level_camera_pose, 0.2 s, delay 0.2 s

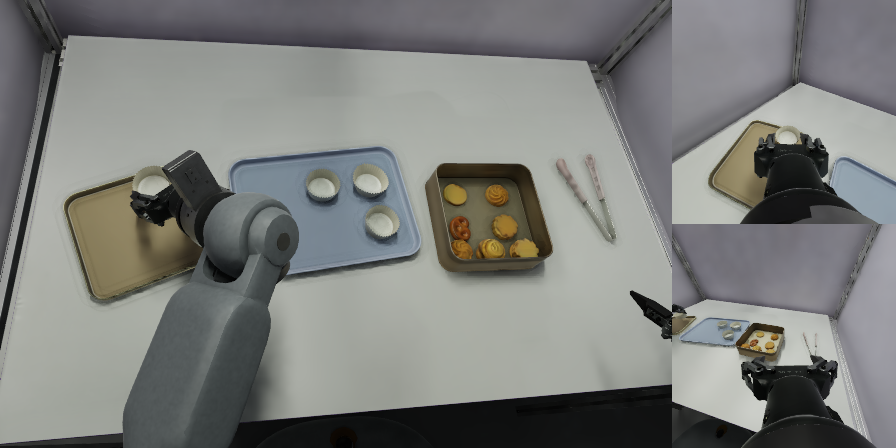R 540 547 200, -26 58 78, 94 -3 33, 102. L -187 661 359, -55 63 55, 71 1 71, 59. Camera 718, 14 90 42, 99 -15 0
R635637300474558578594497533102 L453665340445563555571501571059

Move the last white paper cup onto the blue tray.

L455664340446562556572500569056
